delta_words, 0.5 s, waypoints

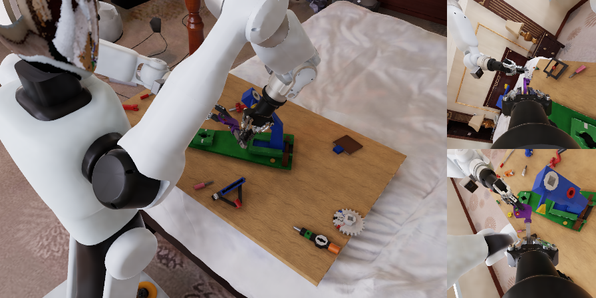R 53 730 780, -44 90 0, 88 43 17, 14. L 13 725 877, 81 20 -55, -39 88 -26, 23. Camera 1003, 0 70 72, 100 0 0

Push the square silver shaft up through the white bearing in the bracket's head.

R tipaway 0 close 14 L away 1 tipaway 0 close 23
